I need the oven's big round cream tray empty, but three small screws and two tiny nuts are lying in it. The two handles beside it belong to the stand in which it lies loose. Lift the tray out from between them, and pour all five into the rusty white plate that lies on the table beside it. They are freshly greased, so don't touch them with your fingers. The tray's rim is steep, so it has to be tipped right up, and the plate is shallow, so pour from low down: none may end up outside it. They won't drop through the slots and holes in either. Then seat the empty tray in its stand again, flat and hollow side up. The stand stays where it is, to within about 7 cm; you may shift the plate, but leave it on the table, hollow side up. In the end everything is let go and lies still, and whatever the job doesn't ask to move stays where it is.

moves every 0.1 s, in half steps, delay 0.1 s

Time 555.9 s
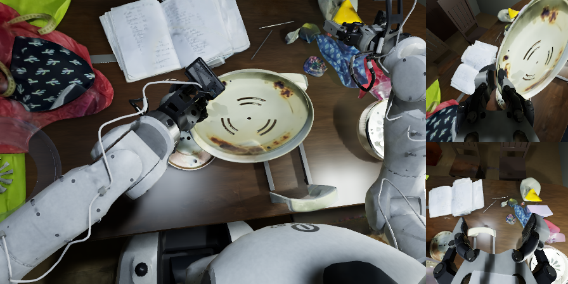C572 R607635358485556582598497520121e639651253 L531650317556539573573517434004e437634219

L565514495466486493497
L565518495466486493497
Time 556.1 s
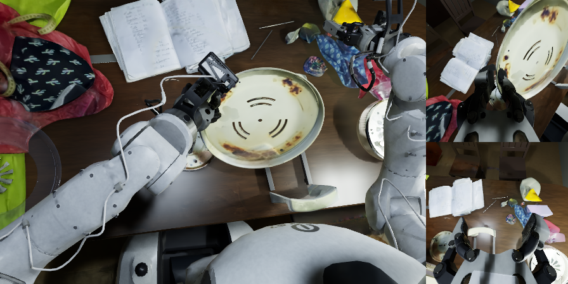C572 R607635358485556582598497520121e639651253 L537651316553547570577507437004e443640224

L563524491466488495497
L563526491466488495497
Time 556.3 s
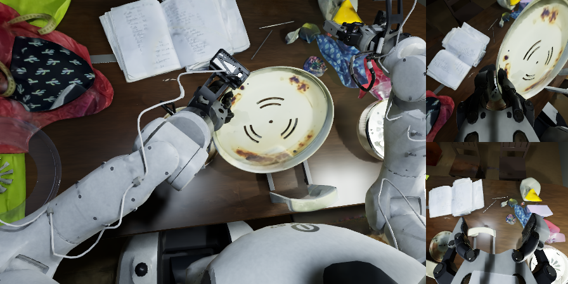C572 R607635358485556582598497520121e639651253 L543654316550555567581498441004e450644230

L563532489466486495497
L563534487466486495497
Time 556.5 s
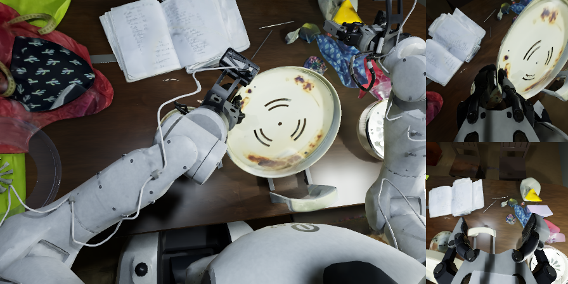C572 R607635358485556582598497520121e639651253 L548657315547562562584489447004e457646235

L563538485464488495497
L559540485464488495497
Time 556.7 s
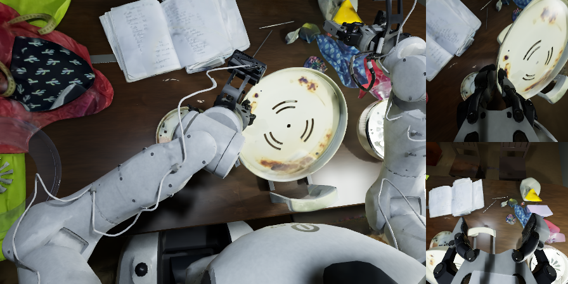C572 R607635358485556582598497520121e639651253 L554661313545569557587481453004e464648239

L552542482466488495497
L544544479466486497497
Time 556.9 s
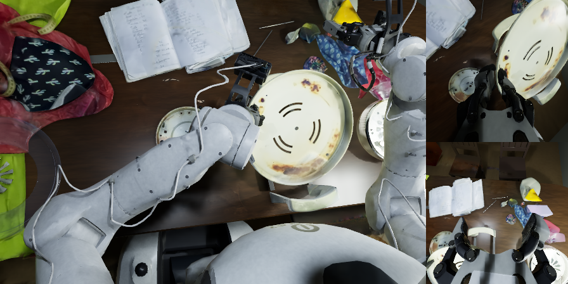C572 R607635358485556582598497520121e639651253 L560665312544575550588474461004e470649243

L534546479464486497497
L526546478464486495497
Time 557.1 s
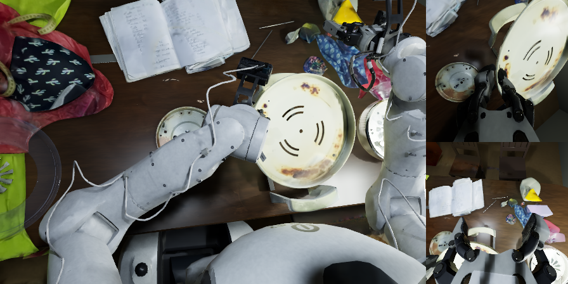C572 R607635358485556582598497520121e639651253 L563670310542580543590469469004e475650244

L514548477462486495497
L506548474462486495497e513498507
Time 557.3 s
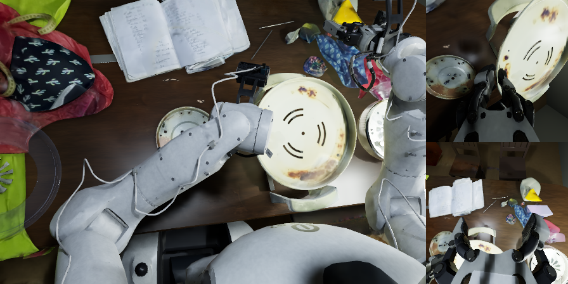C572 R607635358485556582598497520121e639651253 L565674308541584535591464478004e479650245

L502554480472490498497e506502498
L499558490484494499497
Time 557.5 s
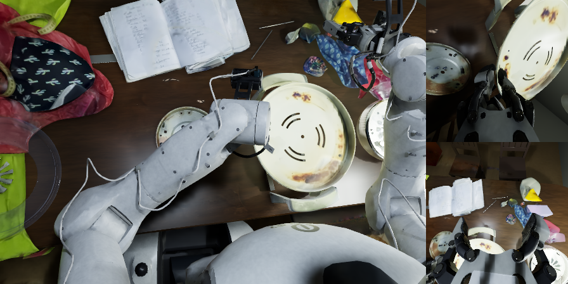C572 R607635358485556582598497520121e639651253 L566679306541587527591460488004e480651245

L501566490490498499497
L503570490
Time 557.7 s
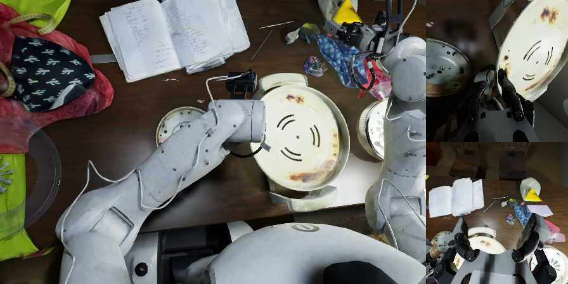C572 R607635358485556582598497520121e639651253 L565685306541588524591460491004e481652243

L505566490
L505558490
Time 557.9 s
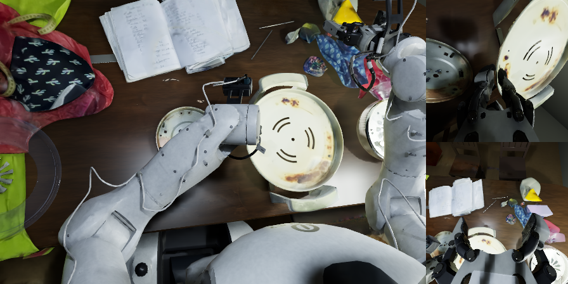C572 R607635358485556582598497520121e639651253 L565692306541588524591460492004e482654240

L505546492
L505524492
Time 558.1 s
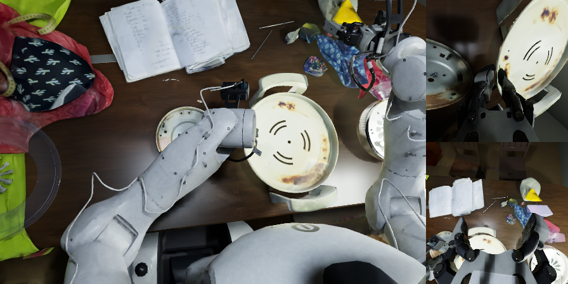C572 R607635358485556582598497520121e639651253 L565698305541588523591460492004e482655238

L505520492
L504520494
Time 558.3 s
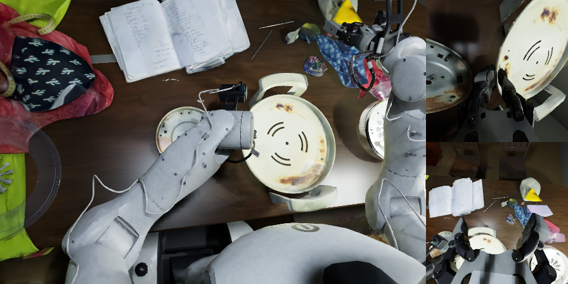C572 R607635358485556582598497520121e639651253 L565700305541588523591460492004e483655237

L504522494
L504518494
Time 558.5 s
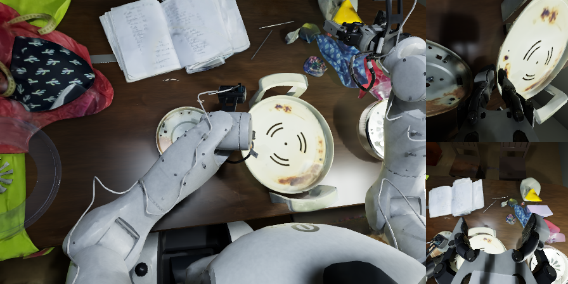C572 R607635358485556582598497520121e639651253 L565702305540588523591460492004e483656236

L504514494
L504512494
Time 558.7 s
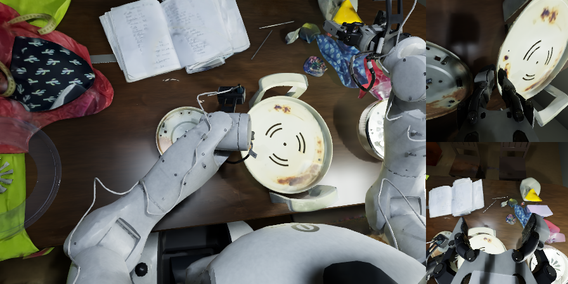C572 R607635358485556582598497520121e639651253 L565704305541588523591460492004e483656236

L506510495
L506510495
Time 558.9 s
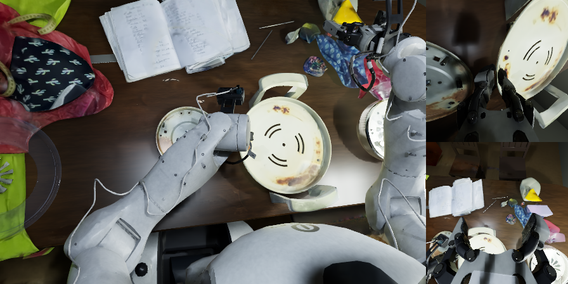C572 R607635358485556582598497520121e639651253 L565705305540588523591460492004e484656235

L506510495
L504508494
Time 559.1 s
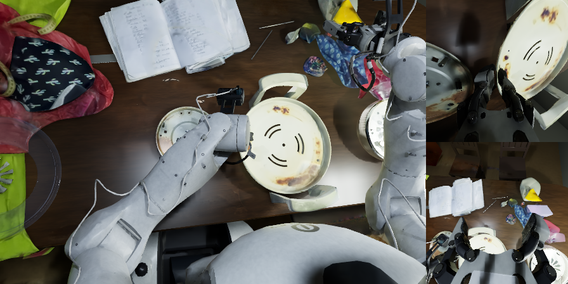C572 R607635358485556582598497520121e639651253 L565706305541588523591460492004e484656235

L502504494e509504491
L502502494e509504491
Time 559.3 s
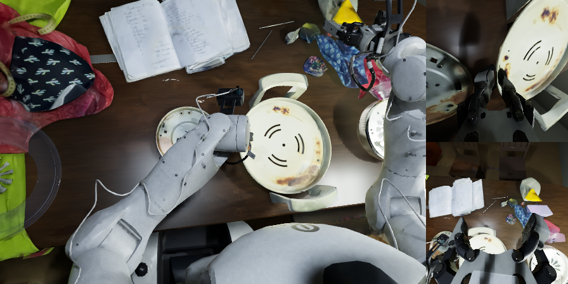C572 R607635358485556582598497520121e639651253 L565706305541588523591460492004e484656235

L504502494
L504502494
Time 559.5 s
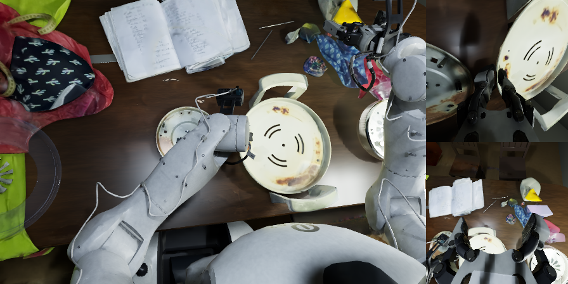C572 R607635358485556582598497520121e639651253 L565707305541588523591460492004e485657234

L504500494
L504500494
L502500496
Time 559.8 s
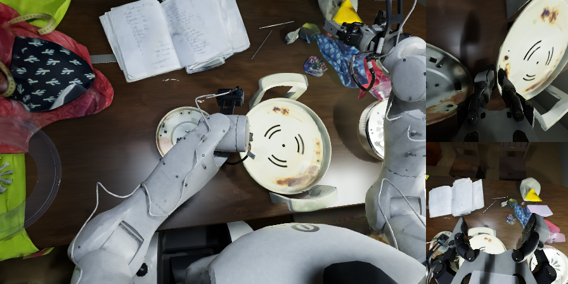C572 R607635358485556582598497520121e639651253 L565707305541588523591460492004e485657234

hold
hold
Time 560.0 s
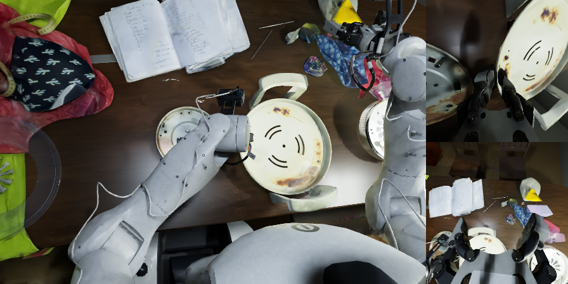C572 R607635358485556582598497520121e639651253 L566707305541588522591460492004e485657234

hold
L500500498500500500519
L500500500500500500519
L500500500500500500515
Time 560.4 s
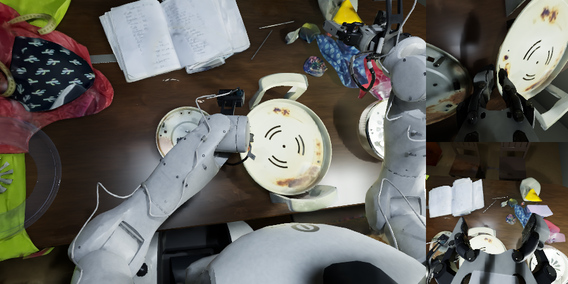C572 R607635358485556582598497520121e639651253 L566707304541588522591460492013e485657234

hold
hold
